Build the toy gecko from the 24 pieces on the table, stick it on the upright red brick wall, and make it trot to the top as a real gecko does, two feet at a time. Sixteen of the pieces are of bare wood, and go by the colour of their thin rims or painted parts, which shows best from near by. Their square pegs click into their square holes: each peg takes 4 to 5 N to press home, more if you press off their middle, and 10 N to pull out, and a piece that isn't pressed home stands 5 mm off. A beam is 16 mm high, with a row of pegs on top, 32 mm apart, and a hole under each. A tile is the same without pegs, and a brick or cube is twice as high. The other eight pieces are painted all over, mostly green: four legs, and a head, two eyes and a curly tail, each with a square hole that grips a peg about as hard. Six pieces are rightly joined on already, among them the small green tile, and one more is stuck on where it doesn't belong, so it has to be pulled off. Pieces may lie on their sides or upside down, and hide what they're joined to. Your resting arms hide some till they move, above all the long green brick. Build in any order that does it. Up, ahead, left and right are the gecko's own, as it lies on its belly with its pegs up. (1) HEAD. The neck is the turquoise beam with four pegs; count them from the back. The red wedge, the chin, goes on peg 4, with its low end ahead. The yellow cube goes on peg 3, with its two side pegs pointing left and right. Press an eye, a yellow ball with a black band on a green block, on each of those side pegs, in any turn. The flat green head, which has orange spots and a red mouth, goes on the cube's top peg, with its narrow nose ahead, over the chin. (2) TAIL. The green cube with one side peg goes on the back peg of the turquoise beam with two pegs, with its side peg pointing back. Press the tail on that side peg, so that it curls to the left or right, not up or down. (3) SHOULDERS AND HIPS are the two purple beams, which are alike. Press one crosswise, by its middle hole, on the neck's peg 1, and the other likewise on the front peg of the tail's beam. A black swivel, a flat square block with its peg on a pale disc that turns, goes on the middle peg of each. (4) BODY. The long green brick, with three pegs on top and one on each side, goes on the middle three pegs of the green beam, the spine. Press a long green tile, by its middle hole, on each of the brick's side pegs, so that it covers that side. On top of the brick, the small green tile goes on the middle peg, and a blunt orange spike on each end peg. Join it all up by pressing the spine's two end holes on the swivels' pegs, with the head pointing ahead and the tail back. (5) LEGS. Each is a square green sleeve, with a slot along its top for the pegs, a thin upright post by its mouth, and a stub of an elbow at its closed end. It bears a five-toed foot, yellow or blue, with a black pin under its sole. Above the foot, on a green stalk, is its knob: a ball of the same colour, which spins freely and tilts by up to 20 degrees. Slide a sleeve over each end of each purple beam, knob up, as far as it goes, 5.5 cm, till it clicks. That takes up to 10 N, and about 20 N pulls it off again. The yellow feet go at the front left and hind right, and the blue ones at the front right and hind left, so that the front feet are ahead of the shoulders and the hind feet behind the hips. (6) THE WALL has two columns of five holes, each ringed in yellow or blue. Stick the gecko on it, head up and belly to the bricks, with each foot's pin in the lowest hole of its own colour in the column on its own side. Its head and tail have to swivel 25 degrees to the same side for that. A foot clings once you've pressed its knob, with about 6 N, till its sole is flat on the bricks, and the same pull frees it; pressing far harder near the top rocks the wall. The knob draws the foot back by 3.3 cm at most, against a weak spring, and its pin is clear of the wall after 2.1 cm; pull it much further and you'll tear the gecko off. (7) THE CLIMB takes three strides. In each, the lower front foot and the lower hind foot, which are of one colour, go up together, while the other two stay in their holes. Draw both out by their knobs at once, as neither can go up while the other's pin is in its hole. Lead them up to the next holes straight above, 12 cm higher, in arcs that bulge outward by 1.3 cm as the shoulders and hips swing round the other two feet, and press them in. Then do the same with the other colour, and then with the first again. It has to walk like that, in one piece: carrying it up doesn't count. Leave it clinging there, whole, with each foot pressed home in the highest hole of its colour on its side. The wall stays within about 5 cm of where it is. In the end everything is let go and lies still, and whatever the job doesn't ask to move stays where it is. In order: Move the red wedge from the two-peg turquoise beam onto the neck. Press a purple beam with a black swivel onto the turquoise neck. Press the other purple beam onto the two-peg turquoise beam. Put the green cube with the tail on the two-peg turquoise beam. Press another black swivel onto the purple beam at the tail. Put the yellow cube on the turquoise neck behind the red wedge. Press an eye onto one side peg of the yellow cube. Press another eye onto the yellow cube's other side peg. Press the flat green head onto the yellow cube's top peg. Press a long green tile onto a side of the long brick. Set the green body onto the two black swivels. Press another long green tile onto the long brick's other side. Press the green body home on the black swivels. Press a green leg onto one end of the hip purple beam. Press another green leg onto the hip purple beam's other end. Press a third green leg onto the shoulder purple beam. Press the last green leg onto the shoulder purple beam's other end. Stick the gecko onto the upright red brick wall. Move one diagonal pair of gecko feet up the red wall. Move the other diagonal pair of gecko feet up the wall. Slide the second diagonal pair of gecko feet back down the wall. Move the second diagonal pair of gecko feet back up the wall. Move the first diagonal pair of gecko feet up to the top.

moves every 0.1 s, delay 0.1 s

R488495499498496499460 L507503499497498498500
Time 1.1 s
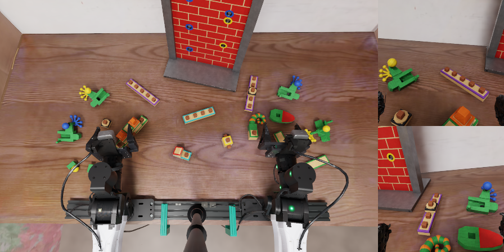C570 R571677316503511599600504497094 L438678316490513599599498511093

R475491499497493499460 L514505497495497496500
R465485500496488497482 L515505496491492492500
R466476501497486496500 L509498496489486489500
R468479500496485495500 L505489496489481487460
